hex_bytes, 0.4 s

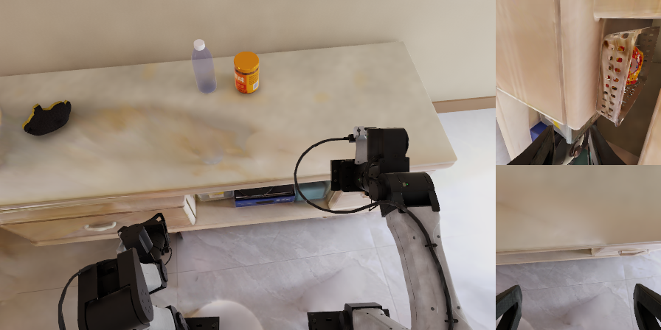R 232 673 329, -3 83 55, 100 0 4, 86. L -280 918 287, -8 58 81, -6 -81 58, 28. Camera 956, -2 89 46, 100 2 0

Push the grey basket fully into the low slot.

8008008008008008002028047FE7FF800800800B5B
